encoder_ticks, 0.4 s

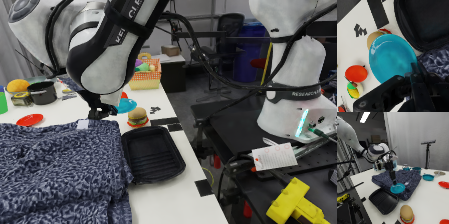R joints 62 42 -63 -129 8 133 22, 472 -114 133, -25 -51 -82, 37 74 -57, 6. Camera 416 467 416, -16 -87 -46, -98 20 -5
2756,2523,1336,583,2143,3567,2295,6

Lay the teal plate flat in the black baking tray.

2932,2456,1267,415,2101,3675,2295,0
